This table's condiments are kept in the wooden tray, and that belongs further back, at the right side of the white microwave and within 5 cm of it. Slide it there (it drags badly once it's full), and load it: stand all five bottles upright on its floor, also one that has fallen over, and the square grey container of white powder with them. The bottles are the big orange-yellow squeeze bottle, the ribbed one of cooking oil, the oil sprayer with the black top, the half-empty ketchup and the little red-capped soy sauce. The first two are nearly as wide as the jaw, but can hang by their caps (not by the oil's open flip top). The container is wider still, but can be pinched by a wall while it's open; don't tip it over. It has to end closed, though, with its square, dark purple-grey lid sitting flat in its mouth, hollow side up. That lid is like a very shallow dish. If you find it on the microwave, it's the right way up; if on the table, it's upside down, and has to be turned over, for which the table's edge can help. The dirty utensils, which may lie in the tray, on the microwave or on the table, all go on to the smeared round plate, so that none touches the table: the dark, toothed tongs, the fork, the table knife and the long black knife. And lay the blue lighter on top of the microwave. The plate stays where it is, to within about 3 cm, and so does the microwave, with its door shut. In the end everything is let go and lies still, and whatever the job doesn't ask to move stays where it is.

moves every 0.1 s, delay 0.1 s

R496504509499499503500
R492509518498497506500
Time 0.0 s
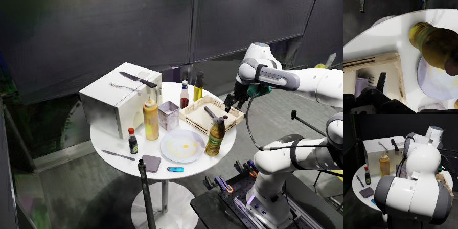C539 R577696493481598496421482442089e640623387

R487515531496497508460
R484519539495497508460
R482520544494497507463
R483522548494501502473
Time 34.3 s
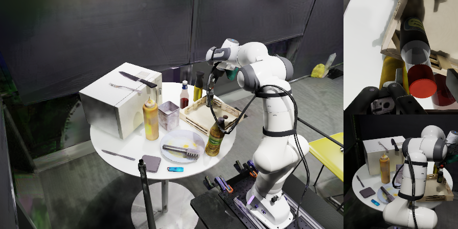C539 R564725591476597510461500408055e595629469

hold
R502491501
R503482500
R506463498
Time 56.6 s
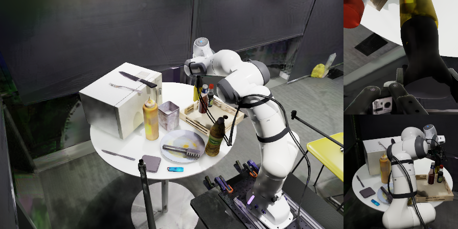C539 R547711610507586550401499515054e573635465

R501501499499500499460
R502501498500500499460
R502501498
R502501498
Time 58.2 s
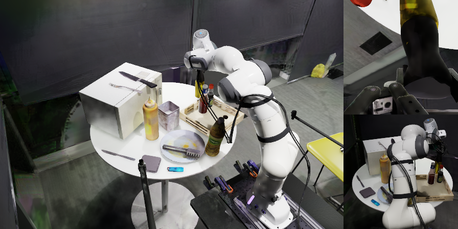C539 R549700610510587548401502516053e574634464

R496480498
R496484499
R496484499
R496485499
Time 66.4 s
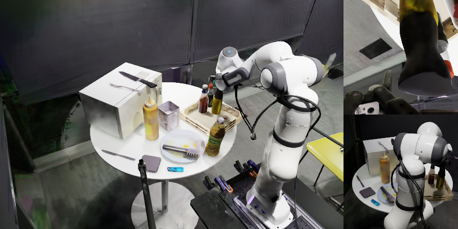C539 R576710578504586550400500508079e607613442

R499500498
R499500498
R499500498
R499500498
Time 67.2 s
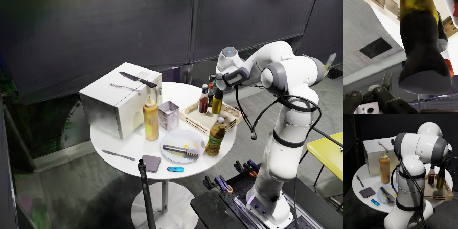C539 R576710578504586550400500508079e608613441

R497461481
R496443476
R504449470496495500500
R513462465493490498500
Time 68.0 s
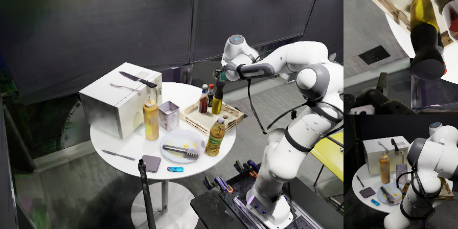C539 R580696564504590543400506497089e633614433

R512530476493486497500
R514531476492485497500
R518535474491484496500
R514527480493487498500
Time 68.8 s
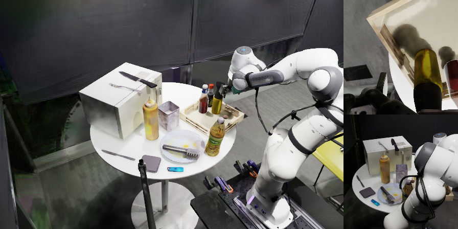C539 R589713549502596528405510471089e642616430

R515527479493487499500
R516529477493486499500
R519533474492484499500
R515526481494487500500
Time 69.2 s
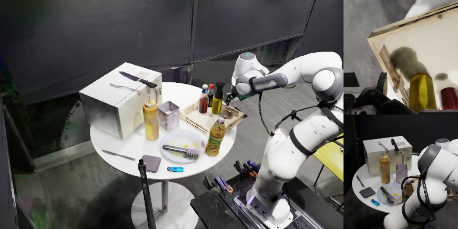C539 R593722542501598521410510459089e646618430

R515527480494487501500
R516528479493486501500
R518533476492484501500
R515526482494488501500
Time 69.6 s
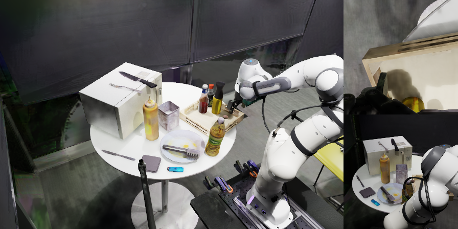C539 R597730536500599514416507447089e649619429

R512525485495489501500
R508523489496490501500
R507523491496490502500
R505522493497492502500
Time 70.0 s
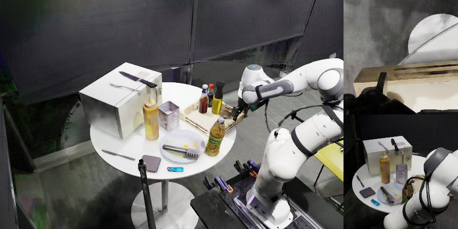C539 R602738530499600507422504438089e651621429

R504518497498493502500
R501515501499495502500
R500513504501496502500
R499512506501497502500
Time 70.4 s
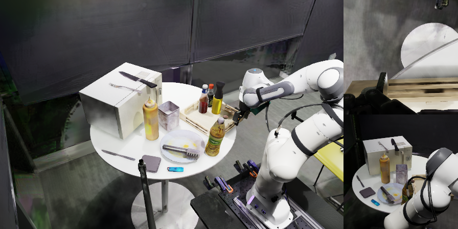C539 R603743526498600502426500433089e652621431

R500512507501497501500
R501512508501497501500
R502512508
R503510509
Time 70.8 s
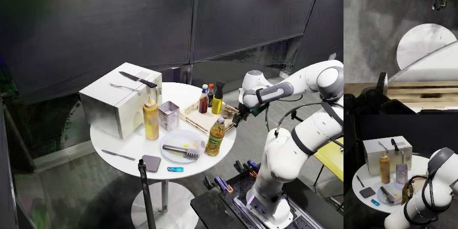C539 R602746526497600501427498431089e653622432

R504507509
R504504509
R504503510
R504503510
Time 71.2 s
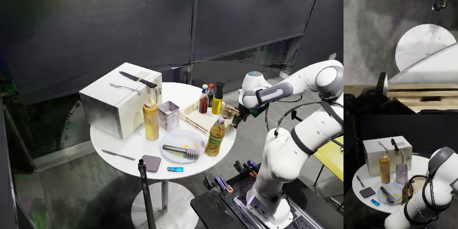C539 R602747525496600501428498431089e652622434

R504503510
R504503508
R503501505
R501500503
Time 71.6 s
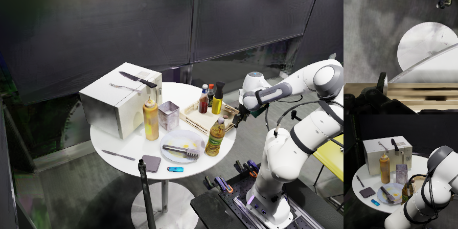C539 R603748527496600503428499430089e651621434

R500499502
R499499501
R499498501
R499498501
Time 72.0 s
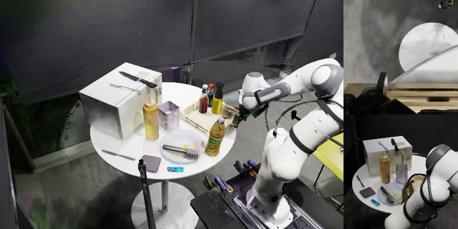C539 R603748528497600503428500430089e649620435

hold
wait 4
R500498500e500500499
R501495501501500500500e497498496
R502489504502500499500e493495492
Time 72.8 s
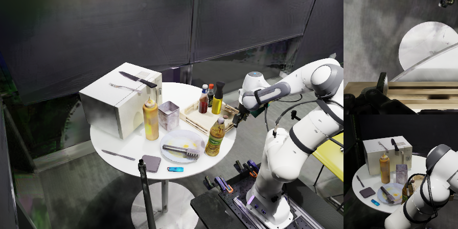C539 R603748528496600503428500431089e649620434

R504483507504500499500e486491486
R507478509505501498500e478487482
R511477510505501497500e470484479
R512479510506501496500e462482480
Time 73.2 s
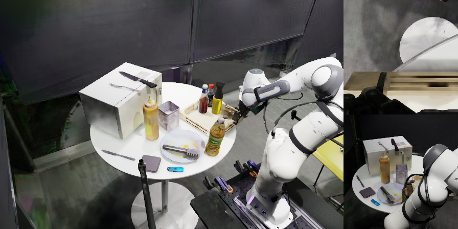C539 R602743530495600506428501431089e647619431

R512483509505500495500e456482484
R511490507504500494500e451483488
R509499504502500494500e449485495
R508508502501500495500e448487501
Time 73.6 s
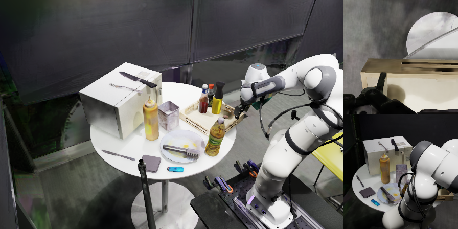C539 R604735534497599511428505431089e637614426

R507517499499500495500e450490508
R506525497498500496500e453493513
R505531494497500497500e459496518
R503535492496500499500e465498521
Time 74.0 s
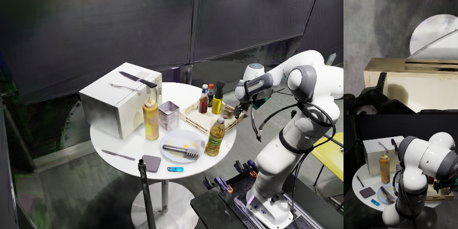C539 R604737534500599511428507431089e624611427

R502536491495500500500e471500523
R502535490495500501500e477502523
R501533490496500501500e483503521
R501529490497500502500e488503519
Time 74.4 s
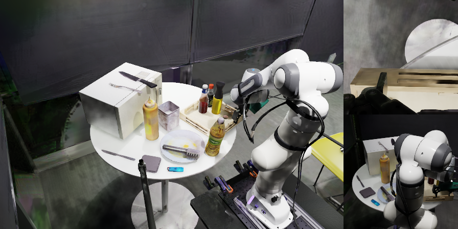C539 R603745533499600506429503430089e616611433

R501525491497500502500e492503515
R502519492e495502510
R503513493e498501506
R503508495
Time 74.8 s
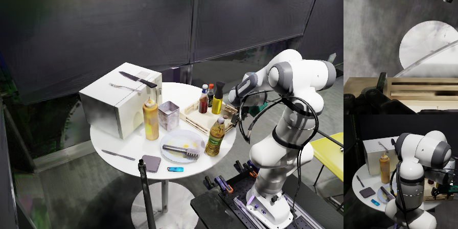C539 R602751531497600503429500430089e613612437

R503506495
R503505495
R504505495
R504505495
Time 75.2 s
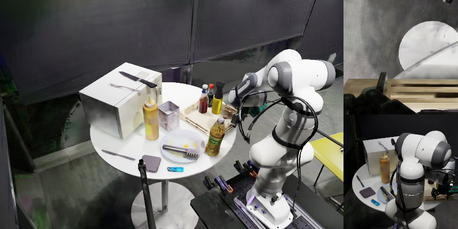C539 R602751531497600503429500430089e613612438

R503504496
R501503497
hold
hold
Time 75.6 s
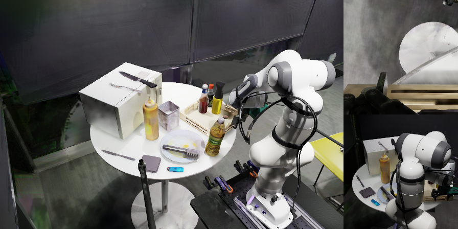C539 R603752530497600503429500430089e613612438

hold
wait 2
R497507505
R495515508
R491517512
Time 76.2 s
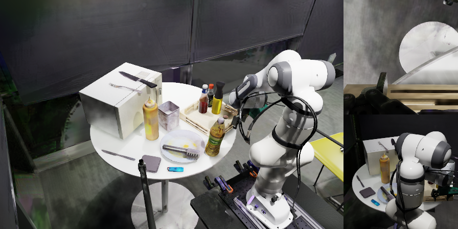C539 R602753530497600503429500430089e613612438

R488517515
R485510517499501500500
R482505519500503500500
R479500518500505500500
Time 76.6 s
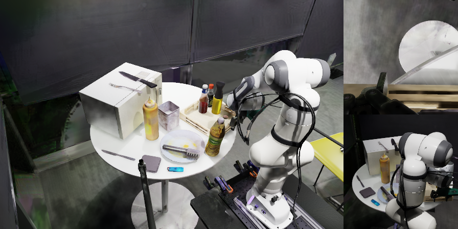C539 R600757533497600503429500429089e612613443

R476497516500506500500
R474496514500506500500
R472494515500507500500
R469494519500507500500
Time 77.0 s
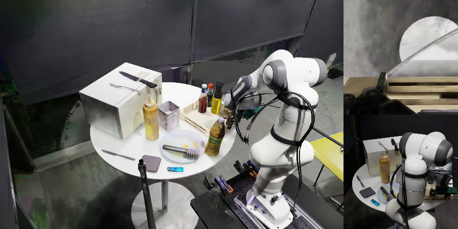C539 R596757535496600504426500433089e611614446

R467494522500507500500
R464495525501508500500
R463496527501508500500
R463497530501508500500
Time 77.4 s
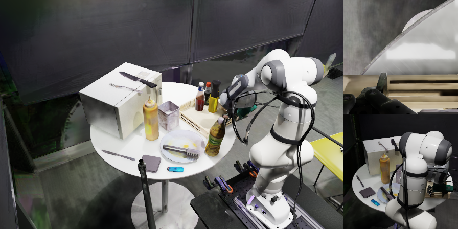C539 R588756538496600505422500438089e609615448

R464498532501507500500
R466498535502506500500
R467498538502505501500
R469498540503505501500
